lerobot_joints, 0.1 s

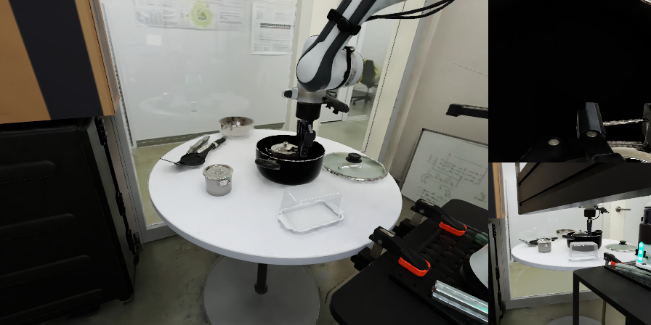R joints -7 22 4 -128 -1 151 -60, 549 -27 107, 1 0 -100, -84 54 -1, 35. Camera 44 552 423, 74 -50 -44, -55 -83 2
{"j1.pos": -7.3, "j2.pos": 22.3, "j3.pos": 4.3, "j4.pos": -127.6, "j5.pos": -1.2, "j6.pos": 150.6, "j7.pos": -59.9, "grip.pos": 39}

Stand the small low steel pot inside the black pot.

{"j1.pos": -5.8, "j2.pos": 30.2, "j3.pos": 3.1, "j4.pos": -125.3, "j5.pos": -2.7, "j6.pos": 156.7, "j7.pos": -58.8, "grip.pos": 0}
